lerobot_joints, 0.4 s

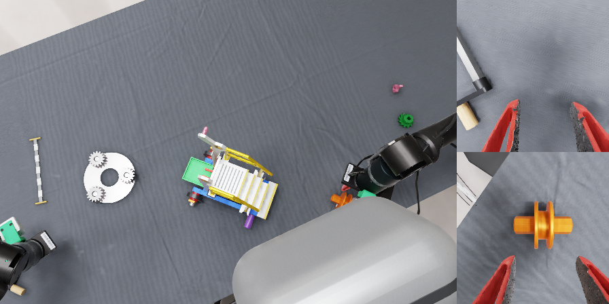R joints 12 115 -24 -25 -84 -37, 173 -253 92, -11 13 -98, 78 63 -1, 49. L joints -18 109 -71 32 72 -58, 384 505 51, 16 21 -96, 21 -96 -18, 37. Camera 217 68 923, 21 -10 -97, -44 -90 0
{"right_j1.pos": 12.1, "right_j2.pos": 115.4, "right_j3.pos": -23.9, "right_j4.pos": -24.7, "right_j5.pos": -83.8, "right_j6.pos": -36.8, "right_grip.pos": 55, "left_j1.pos": -17.6, "left_j2.pos": 108.7, "left_j3.pos": -71.0, "left_j4.pos": 32.5, "left_j5.pos": 72.1, "left_j6.pos": -58.1, "left_grip.pos": 41}

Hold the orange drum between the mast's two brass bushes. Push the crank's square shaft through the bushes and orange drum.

{"right_j1.pos": 12.1, "right_j2.pos": 115.4, "right_j3.pos": -23.9, "right_j4.pos": -24.7, "right_j5.pos": -83.8, "right_j6.pos": -36.8, "right_grip.pos": 54, "left_j1.pos": -15.2, "left_j2.pos": 104.6, "left_j3.pos": -67.6, "left_j4.pos": 40.4, "left_j5.pos": 69.5, "left_j6.pos": -70.9, "left_grip.pos": 41}
